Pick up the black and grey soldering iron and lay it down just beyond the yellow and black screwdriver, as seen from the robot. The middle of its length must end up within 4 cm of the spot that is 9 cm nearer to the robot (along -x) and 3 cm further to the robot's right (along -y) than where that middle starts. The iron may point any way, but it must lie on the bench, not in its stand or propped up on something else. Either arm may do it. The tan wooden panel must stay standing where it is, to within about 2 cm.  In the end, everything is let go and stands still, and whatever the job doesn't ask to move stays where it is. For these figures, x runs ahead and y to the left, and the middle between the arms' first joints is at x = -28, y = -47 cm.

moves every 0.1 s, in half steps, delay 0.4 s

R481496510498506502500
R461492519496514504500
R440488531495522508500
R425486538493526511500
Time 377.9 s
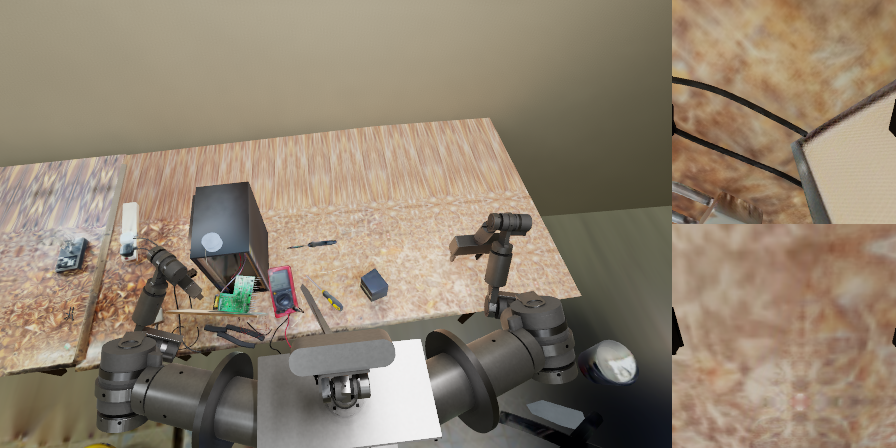C560 R623822396500600504600500508096e635805343 L357823365499600500577501437096e333799311

R401484544491532511500
R384484550489538513500
R378484550489538515493
R375486548489538515493
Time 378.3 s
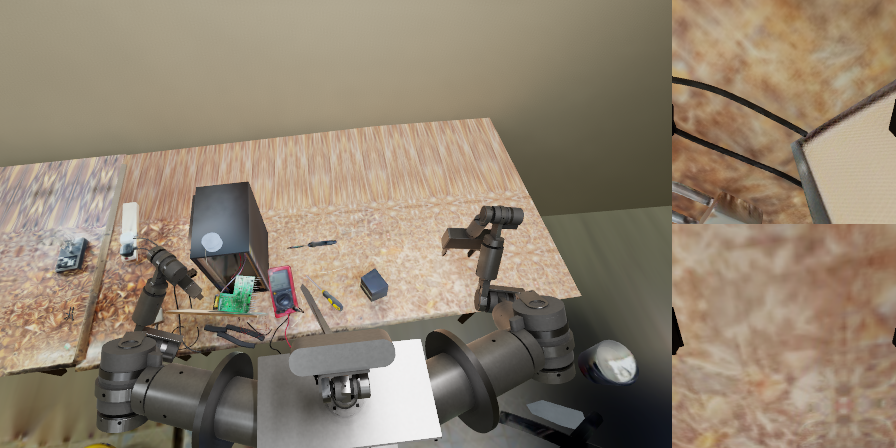C560 R613820401495600501600505494096e625803348 L357823365499600500577501437096e333799311

R375490542489540515493
R375490540489540515494
R373492538489538515493
R372494534489538515494
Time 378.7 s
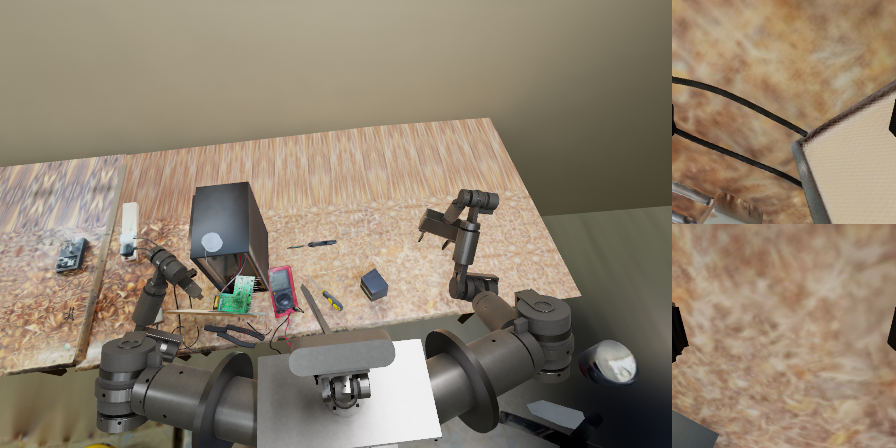C560 R588817412485599495592512464091e603795356 L357823365499600500577501437096e333799311

R372496530489538515494
R372498528489538515495
R372502524487540515494
R371504522487540515495
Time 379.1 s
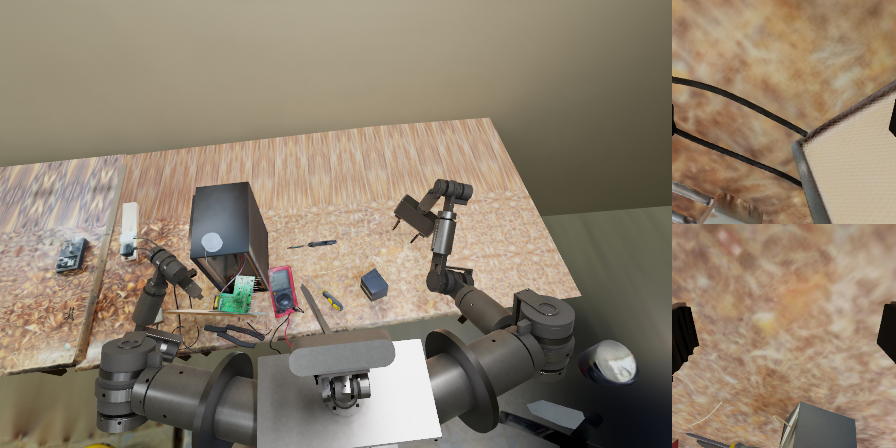C560 R560816422472596494574517435081e583785359 L357823365499600500577501437096e333799311

R371506518489538515500
R373508512489538513500
R396510506491530511500
R422508502493522509500e490496495
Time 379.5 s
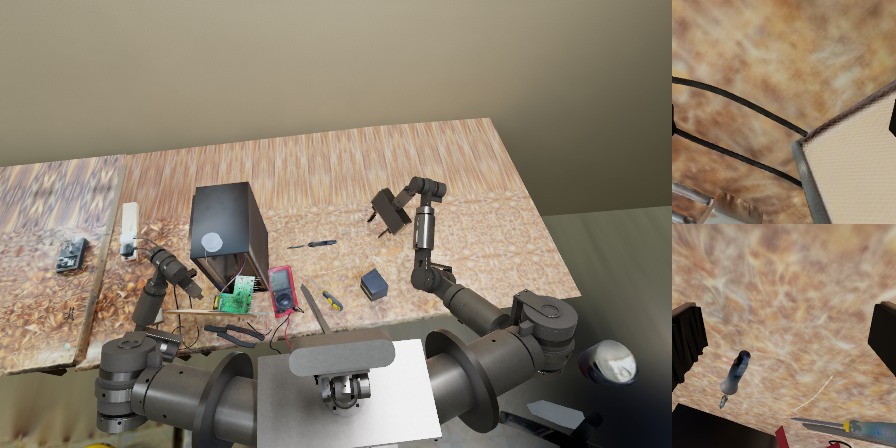C560 R532816429460592497548518414073e569776357 L357823365499600500577501437096e333799311

R444506501495516506500e498502498
R460508501496512504500
R478504500498508502500
hold
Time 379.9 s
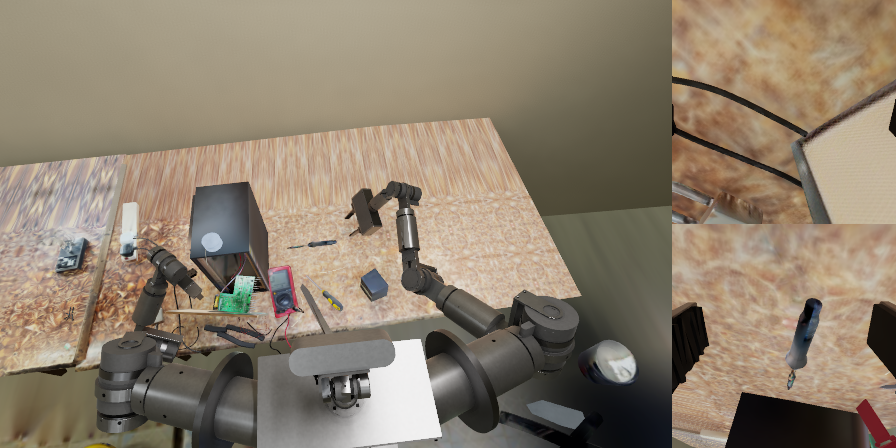C560 R507818432451587502521514403073e561771354 L357823365499600500577501437096e333799311

hold
hold
hold
R485508493
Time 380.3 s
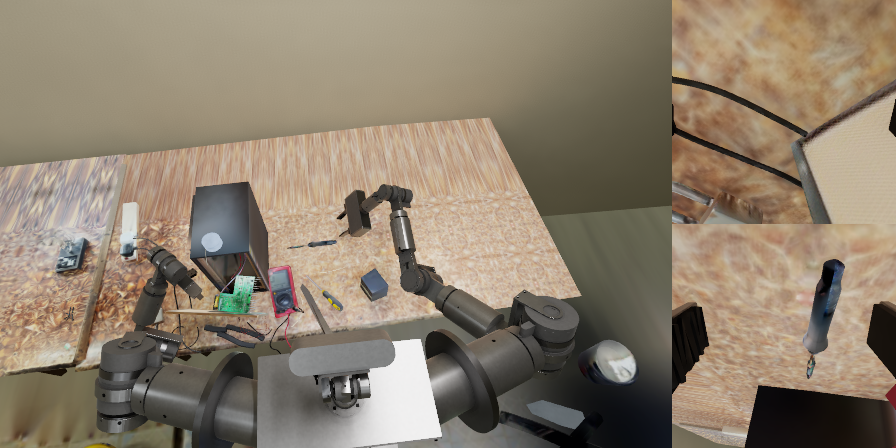C560 R500819432449586504513513402073e560771353 L357823365499600500577501437096e333799311

R471514486498500500500
R454522478494500500489
R440530473492500499489
R439538471492500499485
R442542473492500499487e510490519
R456542479494498498491e514494521
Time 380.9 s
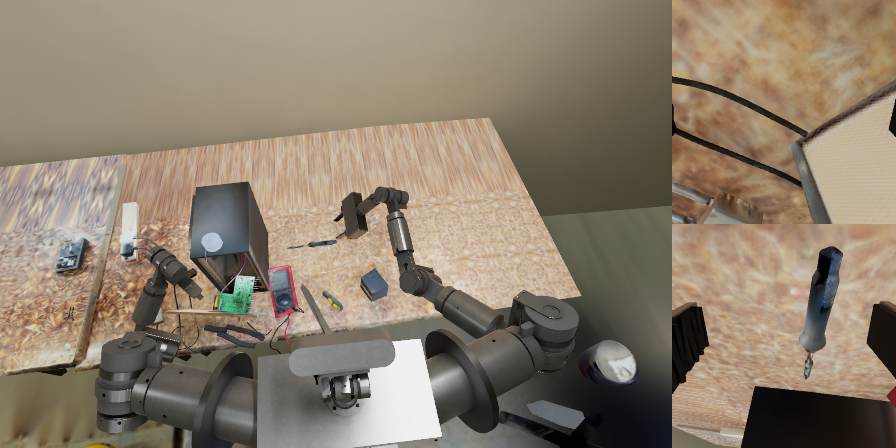C560 R495821430449586503513511402069e559770352 L357823365499600500577501437096e333799311

R475542490498498500493
R481532493
R490524497
R494516498
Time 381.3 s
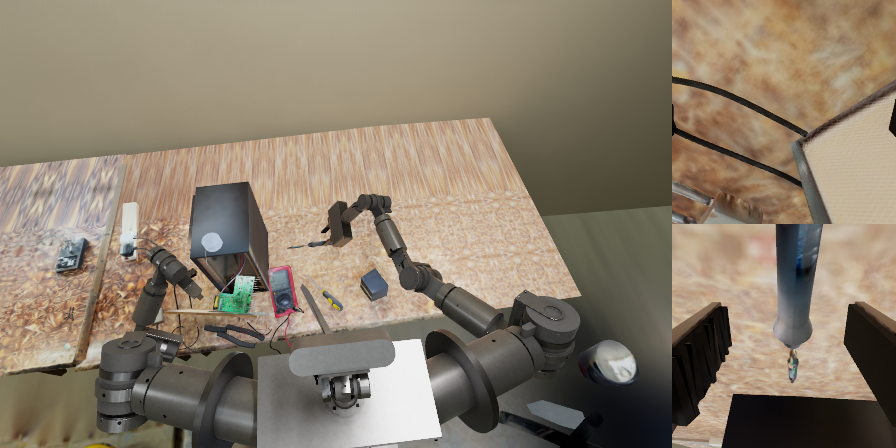C560 R482830424450586498513505401049e559768355 L357823365499600500577501437096e333799311

R498510500
R500506500500502500460
R500504500500502500460
R498502500500500500481
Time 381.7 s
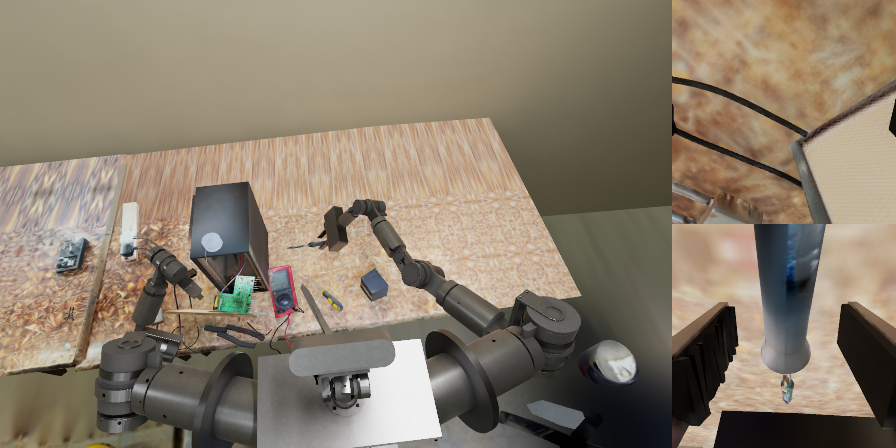C560 R478837422450586497514505401045e561767357 L357823365499600500577501437096e333799311

R500500500500500498481
R500500500500498498481
hold
hold
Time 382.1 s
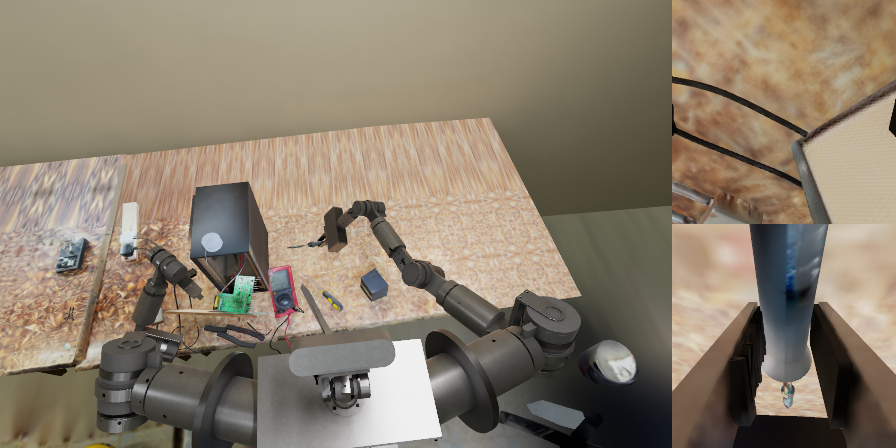C560 R478838423449586498513505401020e561767357 L357823365499600500577501437096e333799311

hold
R502490498
R502478496
R505466484
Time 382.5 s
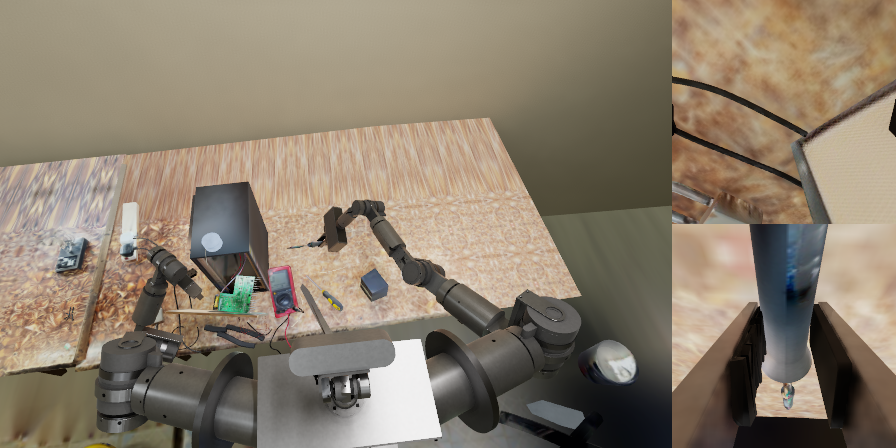C560 R478838422450587497513504401020e561766358 L357823365499600500577501437096e333799311

R510458473
R516468453502498502490
R523480438
R523506434e503560434
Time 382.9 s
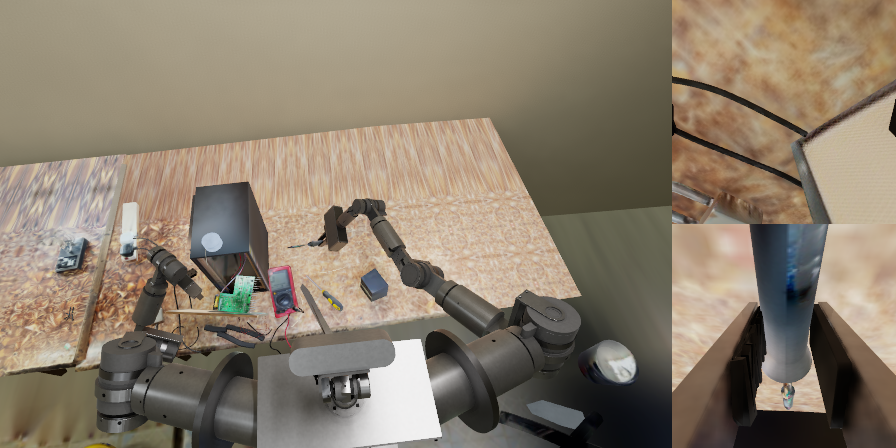C560 R479834421450587497514504401020e559768355 L357823365499600500577501437096e333799311

R523522436502498500490e517562442
R521534456
R512538473
R505528488
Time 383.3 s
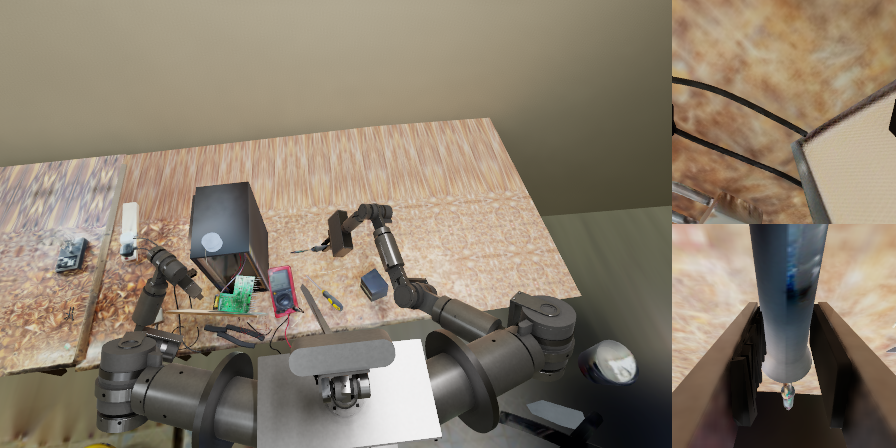C560 R483828410449586497514505401020e555776341 L357823365499600500577501437096e333799311

R502520494e521516506
R502514498e523516510
R504512502
R500506500
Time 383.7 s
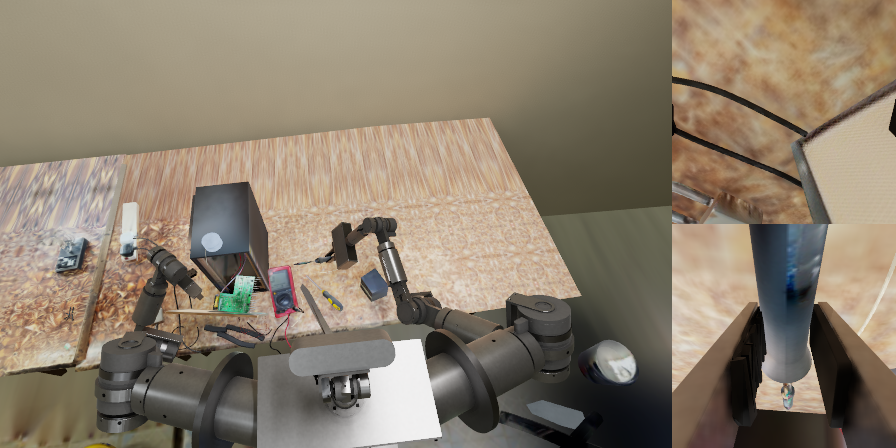C560 R486835402450586498515506401020e558785332 L357823365499600500577501437096e333799311

hold
hold
hold
R500500502500500500519
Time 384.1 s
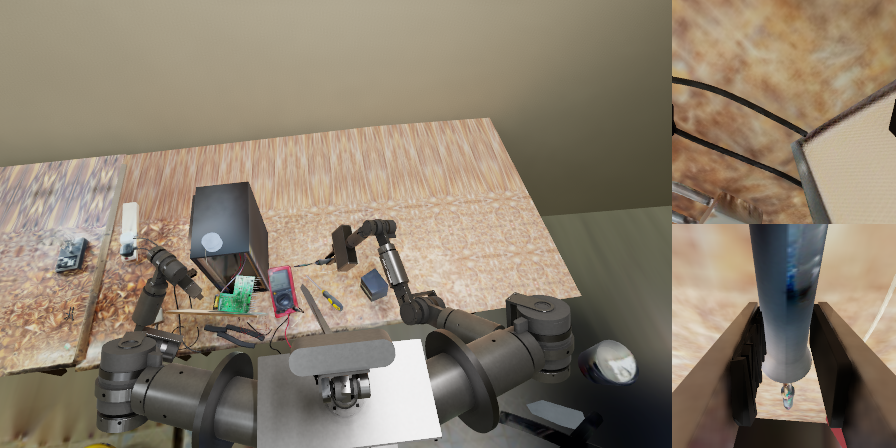C560 R487838402450586498515506401020e560788333 L357823365499600500577501437096e333799311

R500500502500500500519
R500500500500500500507
hold
hold
hold
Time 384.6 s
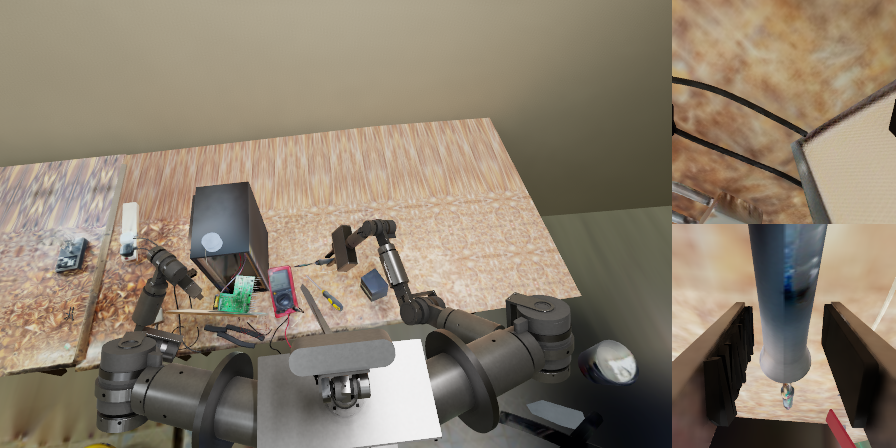C560 R486838402450586498515506401035e560788333 L357823365499600500577501437096e333799311

R502488500
R502478500
R504466500
R510454499e509500515
R524444504500500500509e516504521
R539438509500500500509
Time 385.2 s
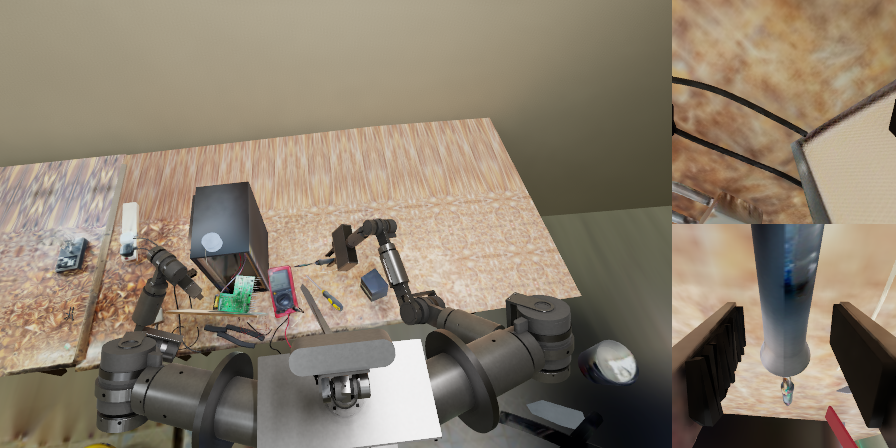C560 R487836401450586498515506401038e560787333 L357823365499600500577501437096e333799311

R545442510500500500514
R553450512500500500512
R559458513502500500511
R559466515502500500509e532510527
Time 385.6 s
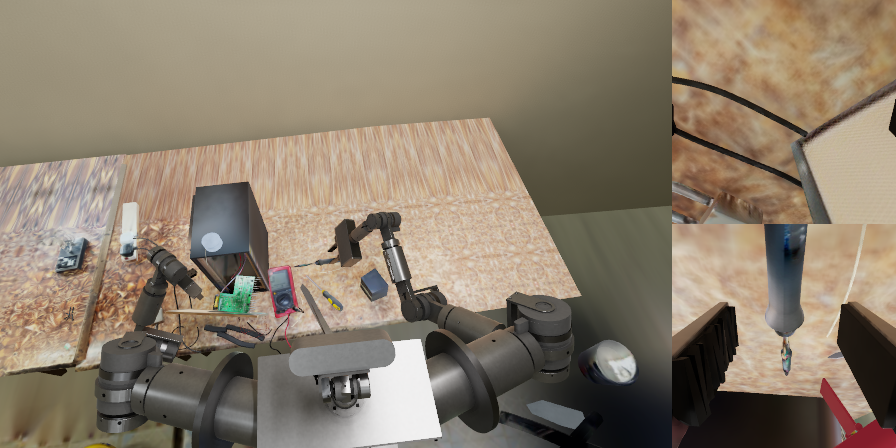C560 R491825401450586497516506401046e562787336 L357823365499600500577501437096e333799311

R547476512e532510526
R537486511
R518492505
R504498502
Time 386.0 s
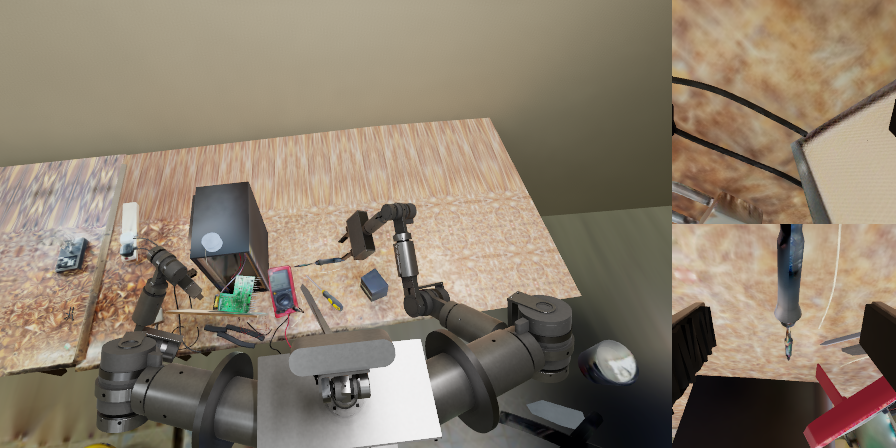C560 R503814404450586497516506401067e564787340 L357823365499600500577501437096e333799311

hold
hold
hold
hold
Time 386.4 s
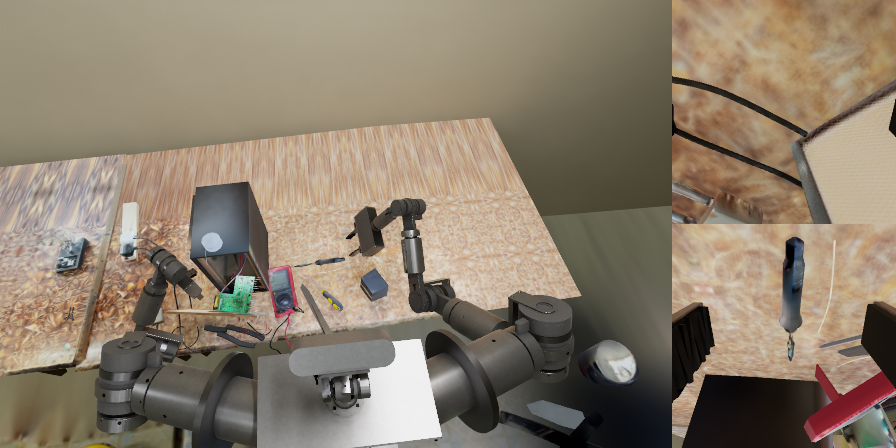C560 R509812405450586497516506401067e569788343 L357823365499600500577501437096e333799311

hold
hold
hold
hold
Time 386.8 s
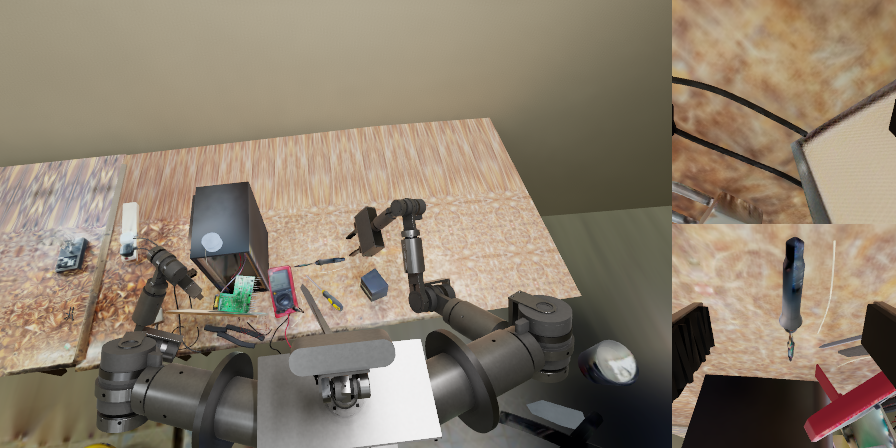C560 R509812405450586497516506401067e569788343 L357823365499600500577501437096e333799311

hold
hold
hold
hold
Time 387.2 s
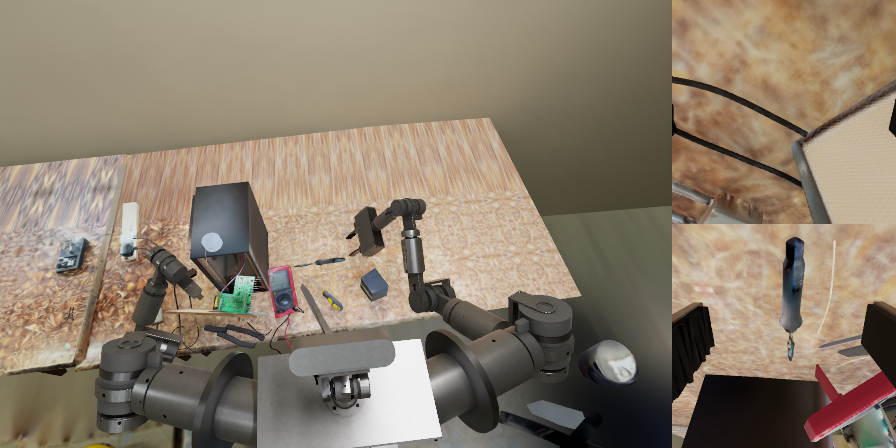C560 R509812405450586497516506401067e569788343 L357823365499600500577501437096e333799311

done
